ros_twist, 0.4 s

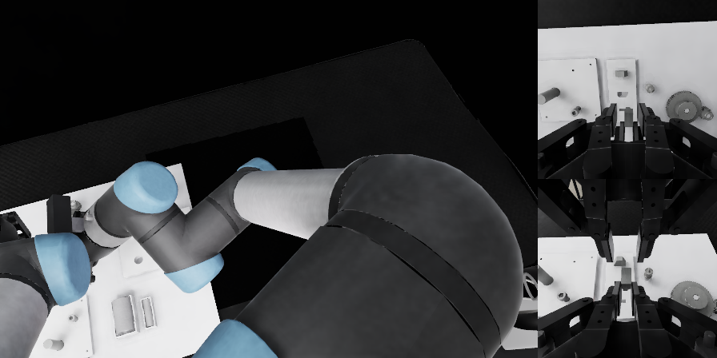R 446 281 77, 5 70 -71, 100 -6 1, 11. L 448 325 107, 0 0 -100, 100 -6 0, 26. Camera 159 -1 775, 42 -14 -90, -32 -95 0

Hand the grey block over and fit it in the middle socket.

right_twist: {linear: {x: 0.001, y: 0.000, z: 0.001}, angular: {x: 0.00, y: 0.00, z: 0.00}}
right_gripper: {position: 0.000}
left_twist: {linear: {x: 0.001, y: -0.020, z: -0.055}, angular: {x: 0.00, y: -0.01, z: 0.00}}
left_gripper: {position: 0.026}
